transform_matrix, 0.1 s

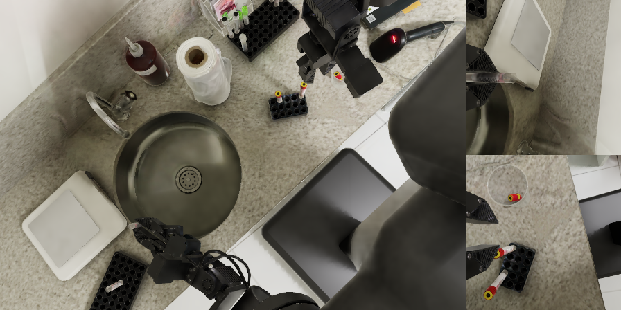R 296 -120 135, 0 0 -100, 22 98 0, 27. L 325 411 85, 87 32 -37, 37 -93 6, 12. Camera 139 145 873, 20 -1 -98, -67 -73 -13
right matrix: -0.976 0.217 0.001 0.296 0.217 0.976 -0.001 -0.120 -0.001 0.000 -1.000 0.135; gripper: 0.027
left matrix: 0.318 0.371 0.873 0.325 0.191 -0.926 0.324 0.411 0.929 0.063 -0.365 0.085; gripper: 0.012

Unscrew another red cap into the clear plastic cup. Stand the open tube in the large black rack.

right gripper: 0.028
left matrix: 0.277 0.619 0.735 0.263 0.243 -0.785 0.570 0.507 0.930 0.020 -0.368 0.089; gripper: 0.000
